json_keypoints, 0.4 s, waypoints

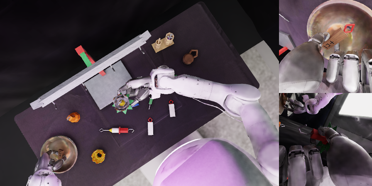R 433 65 201, -38 93 -1, -91 -37 21, 15, tips -47 -82 193, -45 -105 193, -27 -77 97, -7 -80 91, 11 -88 81. L 415 467 47, -16 -31 -94, 70 64 -33, 23, tips -47 79 192, -47 112 193, -27 77 97, -6 80 92, 12 87 83. Camera 379 24 1045, 6 -5 -100, -58 -81 0
{"right": {"points": [478.0, -46.2, 202.4, 448.6, 71.3, 197.7, 417.3, 58.6, 204.8], "thumb": [-46.8, -82.1, 192.6], "index": [-44.8, -105.0, 193.5], "middle": [-27.1, -77.3, 96.5], "ring": [-6.6, -79.8, 90.9], "little": [11.0, -87.8, 80.8]}, "left": {"points": [433.9, 504.5, 159.6, 430.0, 480.8, 40.0, 399.9, 453.5, 54.2], "thumb": [-46.9, 79.4, 192.0], "index": [-47.2, 111.9, 193.2], "middle": [-27.2, 77.1, 97.1], "ring": [-6.4, 80.3, 92.3], "little": [12.0, 87.4, 83.2]}}

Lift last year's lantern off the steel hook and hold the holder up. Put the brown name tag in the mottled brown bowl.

{"right": {"points": [477.8, -46.2, 202.2, 441.9, 68.7, 199.3, 423.8, 61.4, 203.4], "thumb": [-46.8, -82.0, 192.6]}, "left": {"points": [433.6, 504.5, 159.3, 436.7, 487.1, 36.6, 393.1, 447.3, 57.1], "thumb": [-50.4, 72.1, 194.6], "index": [-49.3, 117.4, 194.8]}}
